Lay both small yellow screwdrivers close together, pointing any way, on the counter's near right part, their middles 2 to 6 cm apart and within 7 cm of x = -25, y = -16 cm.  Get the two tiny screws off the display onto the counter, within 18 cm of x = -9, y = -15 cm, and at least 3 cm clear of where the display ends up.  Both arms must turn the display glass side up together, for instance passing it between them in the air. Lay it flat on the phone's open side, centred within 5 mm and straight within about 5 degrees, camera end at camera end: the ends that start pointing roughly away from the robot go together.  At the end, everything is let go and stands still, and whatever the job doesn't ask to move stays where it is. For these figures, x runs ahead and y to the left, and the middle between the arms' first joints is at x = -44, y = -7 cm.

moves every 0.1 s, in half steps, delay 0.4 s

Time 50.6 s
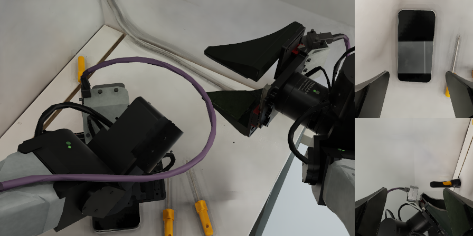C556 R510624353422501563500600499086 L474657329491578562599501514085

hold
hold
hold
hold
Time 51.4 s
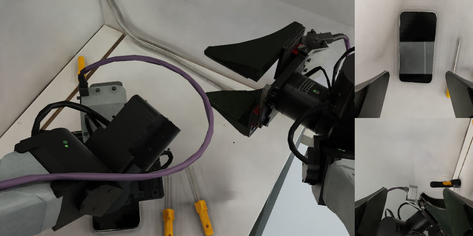C556 R510624353422501563500600499086 L474657329491578562599501514085

hold
hold
hold
hold
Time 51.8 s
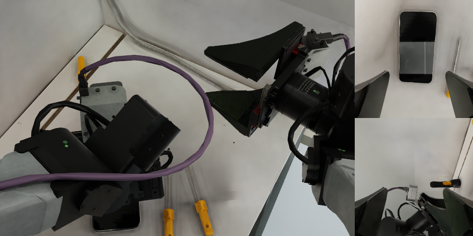C556 R510624353422501563500600499086 L474657329491578562599501514085

done
